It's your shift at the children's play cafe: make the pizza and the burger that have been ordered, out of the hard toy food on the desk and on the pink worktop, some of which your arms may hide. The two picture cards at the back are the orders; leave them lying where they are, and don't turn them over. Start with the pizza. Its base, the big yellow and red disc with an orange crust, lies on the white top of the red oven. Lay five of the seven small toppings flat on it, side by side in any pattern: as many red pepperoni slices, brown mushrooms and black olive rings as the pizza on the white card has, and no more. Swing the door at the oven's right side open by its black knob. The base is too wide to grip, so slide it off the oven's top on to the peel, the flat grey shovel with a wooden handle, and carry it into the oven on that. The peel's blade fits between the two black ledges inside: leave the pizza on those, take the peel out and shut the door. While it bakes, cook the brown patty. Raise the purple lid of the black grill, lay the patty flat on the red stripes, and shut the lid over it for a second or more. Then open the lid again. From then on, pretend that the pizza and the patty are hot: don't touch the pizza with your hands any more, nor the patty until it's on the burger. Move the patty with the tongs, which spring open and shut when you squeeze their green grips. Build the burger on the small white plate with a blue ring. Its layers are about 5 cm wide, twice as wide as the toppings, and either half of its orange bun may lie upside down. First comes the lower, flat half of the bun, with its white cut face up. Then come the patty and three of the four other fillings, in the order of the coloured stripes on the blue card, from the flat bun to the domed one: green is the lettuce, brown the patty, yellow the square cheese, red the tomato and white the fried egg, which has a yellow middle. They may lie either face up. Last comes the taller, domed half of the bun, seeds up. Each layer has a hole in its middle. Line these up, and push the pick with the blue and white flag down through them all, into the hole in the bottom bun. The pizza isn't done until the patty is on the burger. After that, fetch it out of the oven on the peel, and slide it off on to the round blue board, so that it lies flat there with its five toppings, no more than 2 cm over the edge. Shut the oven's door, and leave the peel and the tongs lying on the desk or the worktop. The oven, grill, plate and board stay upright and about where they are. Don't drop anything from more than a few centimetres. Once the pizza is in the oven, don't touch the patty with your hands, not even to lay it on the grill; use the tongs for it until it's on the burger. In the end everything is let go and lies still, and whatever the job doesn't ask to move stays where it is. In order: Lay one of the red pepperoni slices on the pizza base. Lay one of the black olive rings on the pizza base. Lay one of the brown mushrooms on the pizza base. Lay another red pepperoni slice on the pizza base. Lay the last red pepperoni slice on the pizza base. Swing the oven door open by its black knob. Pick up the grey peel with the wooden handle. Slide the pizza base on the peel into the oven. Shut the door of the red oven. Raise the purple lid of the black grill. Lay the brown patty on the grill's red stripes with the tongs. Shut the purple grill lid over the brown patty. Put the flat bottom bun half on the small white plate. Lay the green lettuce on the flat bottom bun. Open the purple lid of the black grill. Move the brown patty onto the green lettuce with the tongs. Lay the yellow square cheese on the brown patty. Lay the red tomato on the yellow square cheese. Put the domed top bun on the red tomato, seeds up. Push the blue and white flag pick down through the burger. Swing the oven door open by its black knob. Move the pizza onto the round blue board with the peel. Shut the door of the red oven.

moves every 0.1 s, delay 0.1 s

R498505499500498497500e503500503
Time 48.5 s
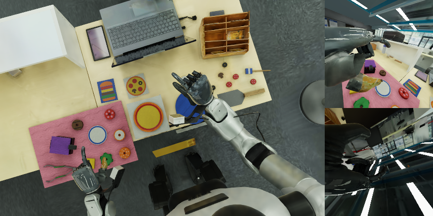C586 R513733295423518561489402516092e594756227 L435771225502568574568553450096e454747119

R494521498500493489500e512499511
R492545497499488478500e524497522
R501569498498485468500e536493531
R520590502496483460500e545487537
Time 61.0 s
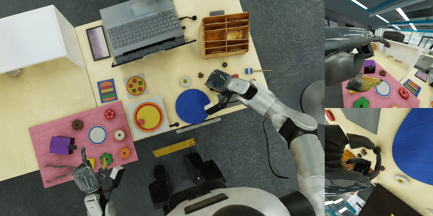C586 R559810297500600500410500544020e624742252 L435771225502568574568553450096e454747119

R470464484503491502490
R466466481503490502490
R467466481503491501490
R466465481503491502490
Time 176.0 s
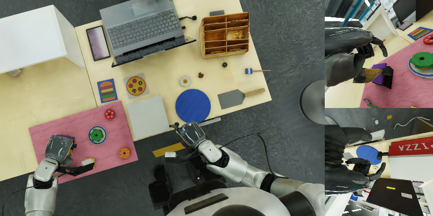C586 R520795245466594506446475581071e607762197 L405791232484599501490499400043e408715155

L495497498500501502500
L495497498
L498498499
hold
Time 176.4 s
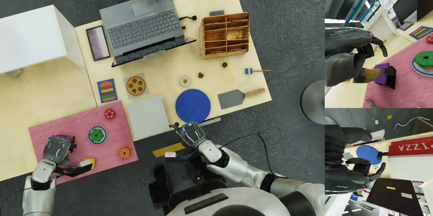C586 R520795245466594506446475581071e607762197 L403790232482598501490499401042e408715155

hold
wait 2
L501510500
L501519500
L503521500
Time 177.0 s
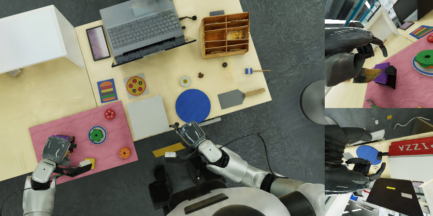C586 R520795245466594506446475581071e607762197 L403793232482598501490499401042e409716155

L503518500
L502516500
L503517500
L503511500500500500485
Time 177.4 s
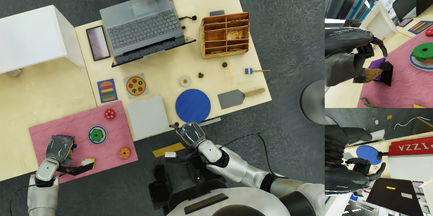C586 R520795245466594506446475581071e607762197 L403799232482598501490499401042e410720158

L503505500500500500485
L501501500501500500479
L501501500501500500485
L501500500500500500494
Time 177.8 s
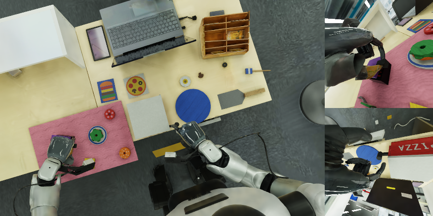C586 R520795245466594506446475581071e607762197 L403800232482598502490500400018e411721158

hold
L499490501500499501500
L497480501500498502500
L491471502501498503506
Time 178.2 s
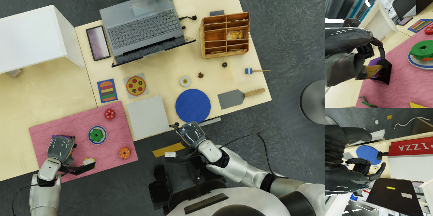C586 R520795245466594506446475581071e607762197 L403797232480598500492498400018e410719157

L486467502502497504500
L479467503502496505500
L475469504501496505500
L470473505501496505500
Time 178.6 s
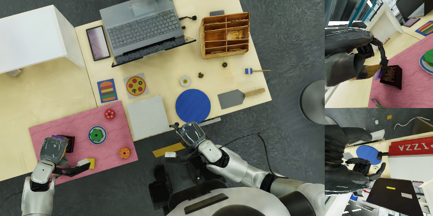C586 R520795245466594506446475581071e607762197 L398786232475597499495498400017e407712154

L466476506502496505500
L462481506502496505500
L461486505501495505500
L464492505501495505500
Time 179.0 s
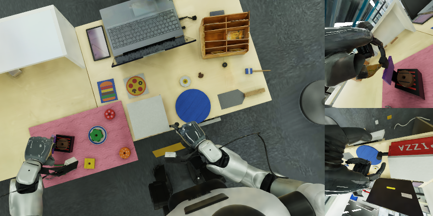C586 R520795245466594506446475581071e607762197 L384779233470595499500499400017e406710155

L471496505501497504500
L482498504500498503500
L487499503
L487500503501498502500
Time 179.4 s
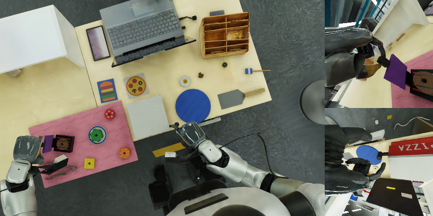C586 R520795245466594506446475581071e607762197 L376779234467594498503499400017e407710158

L491500502
L496499502
L498498501500500500514
L498499501500500500512
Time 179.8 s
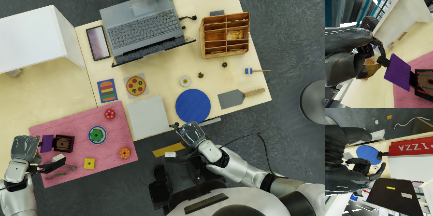C586 R520795245466594506446475581071e607762197 L374779234465594498504500400018e407711159

L499499501500500500505
hold
hold
hold
L500500500500500500517
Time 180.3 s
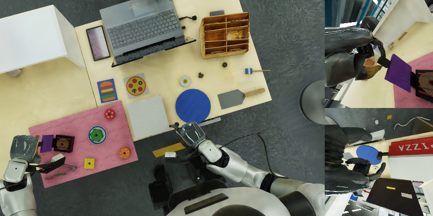C586 R520795245466594506446475581071e607762197 L374779235465594498504500400021e407711159

L500500500500500500517
L500500500500500500510
hold
hold
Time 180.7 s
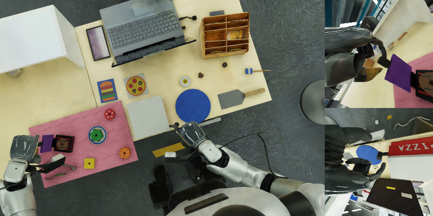C586 R520795245466594506446475581071e607762197 L374779235465594498504500400034e407710159

hold
L500486500
L500472500
L497477500
L497491499
hold
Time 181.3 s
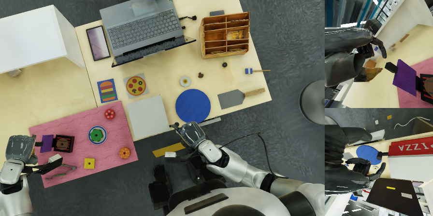C586 R520795245466594506446475581071e607762197 L374772235465594498504500400034e406707157

hold
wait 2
L512503492500499498510
L524506485501498496510
L527509478500497495513
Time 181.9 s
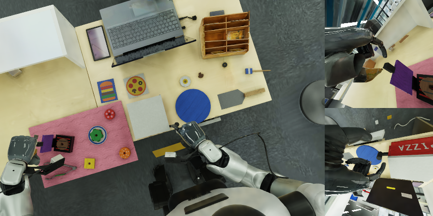C586 R520795245466594506446475581071e607762197 L379772233468595500505501400040e405706153

L526510476499497495510
L522514475499497495512
L518518473499497495509
L512523472499497495508
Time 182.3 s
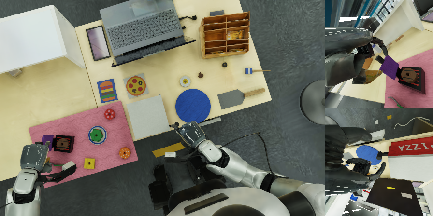C586 R520795245466594506446475581071e607762197 L389777224476597499510501400053e405704146

L507526473500497496506
L501529474499497496505
L496530474499498496500
L495530477500498496500
